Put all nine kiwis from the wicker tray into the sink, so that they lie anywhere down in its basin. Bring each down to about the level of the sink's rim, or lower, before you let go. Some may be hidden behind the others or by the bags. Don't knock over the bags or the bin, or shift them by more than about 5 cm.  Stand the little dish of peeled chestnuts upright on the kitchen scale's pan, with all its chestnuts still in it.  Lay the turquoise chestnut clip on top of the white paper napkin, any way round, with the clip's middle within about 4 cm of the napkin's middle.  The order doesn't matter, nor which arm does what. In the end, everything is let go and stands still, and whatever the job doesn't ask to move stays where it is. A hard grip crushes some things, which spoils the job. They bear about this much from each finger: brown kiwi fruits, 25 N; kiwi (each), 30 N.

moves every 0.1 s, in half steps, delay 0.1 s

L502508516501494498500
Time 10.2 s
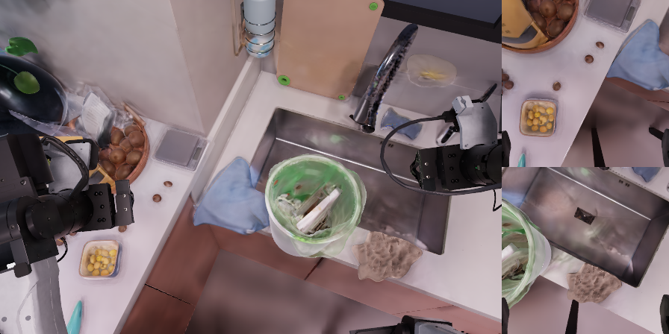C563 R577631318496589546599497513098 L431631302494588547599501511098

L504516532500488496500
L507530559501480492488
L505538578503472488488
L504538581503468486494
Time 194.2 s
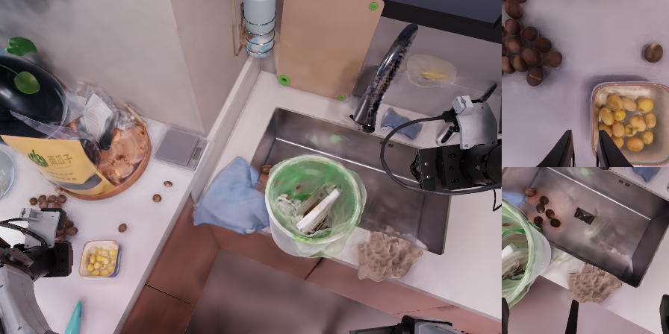C563 R577631319496589546599497513098 L391681292490590543600509504017

hold
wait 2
L499514502
L497528501
L495554502502502501500
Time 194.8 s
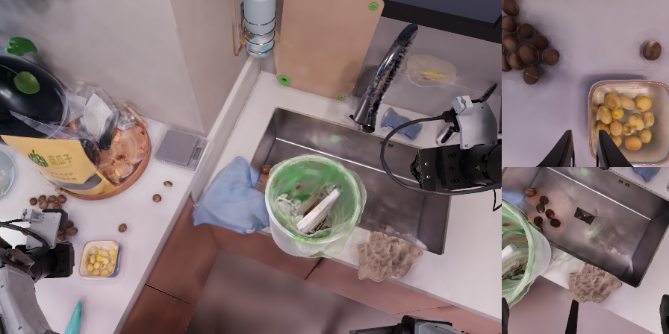C563 R577631319496589546599497513098 L392683292491590542600508504017

L491562505
L486554507504502506500
L482540512505504509500
L479528515507504509500
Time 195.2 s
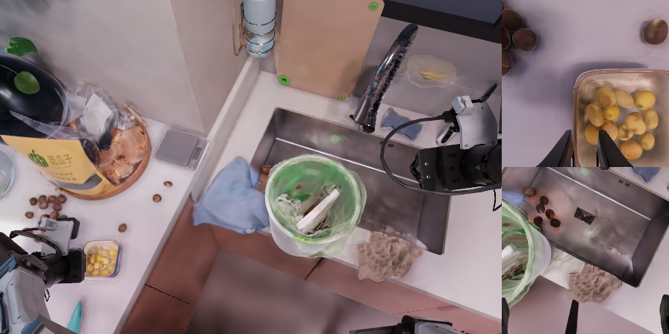C563 R577631319496589546599497513098 L394694290495591540600504504017

L480526513507502509500
L484524508505502509500
L485514509505502509500
L485508509506502507500
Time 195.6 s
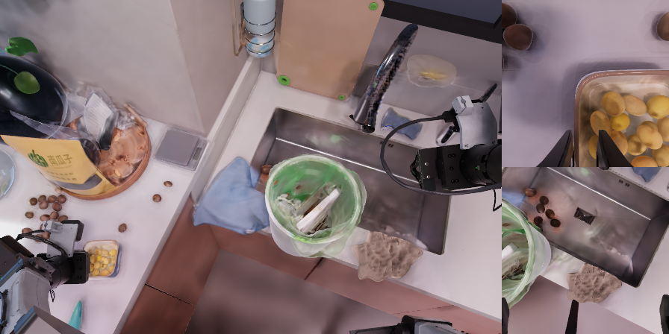C563 R577631319496589546599497513098 L393699291494591541600506503017

L485508509504502506500
L489512506504502506500
L491516505
L491516505
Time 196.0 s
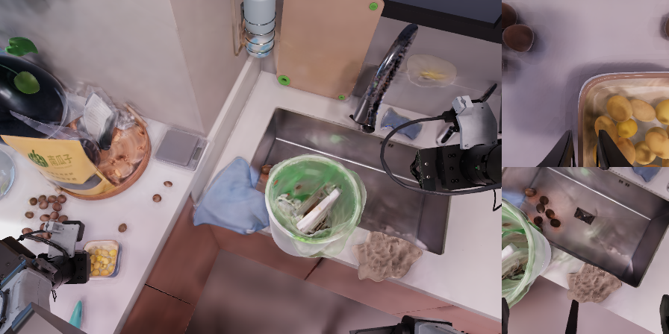C563 R577631319496589546599497513098 L392701291493591542600507503017

L491510507
L489504506502500505495
L491498507502500505495
L491498505503500503495
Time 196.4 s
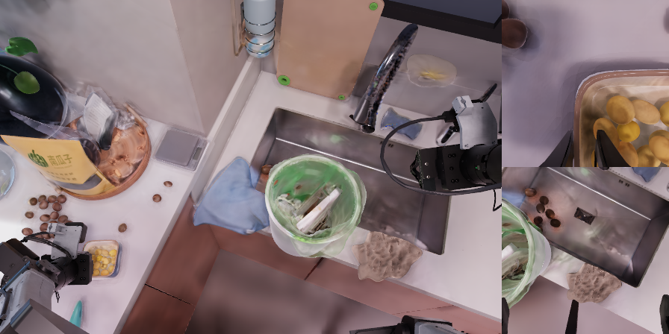C563 R577631319496589546599497513098 L392703291493590542600507503014

L491498505503500503495
L491498505
L494498504
L497498503
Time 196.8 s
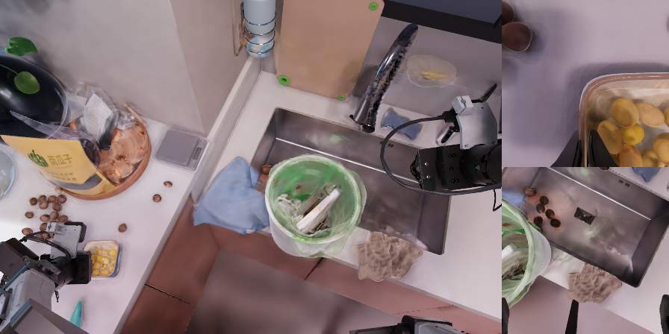C563 R577631319496589546599497513098 L392703292492590543600508503006

hold
hold
L500500500500500500495
L500500500500500500495
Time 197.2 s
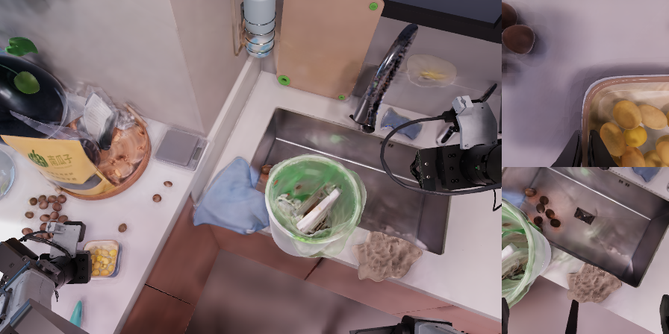C563 R577631319496589546599497513098 L391703292491590543600508503004

hold
hold
hold
L500500500500500500508
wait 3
L500486500500500500490
L500472500
L500446500
L499418502
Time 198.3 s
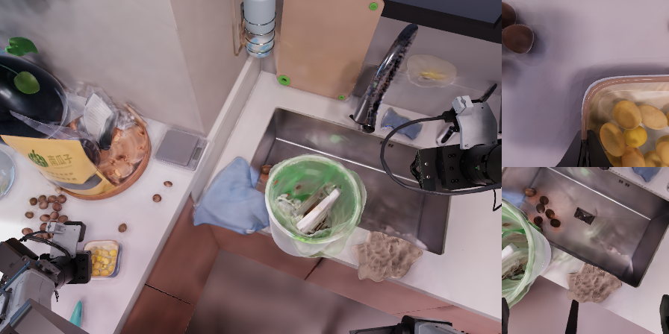C563 R577631319496589546599497513098 L392703292492590543600507503003

L508394523
L520382542504500506498
L540408557
L554438563
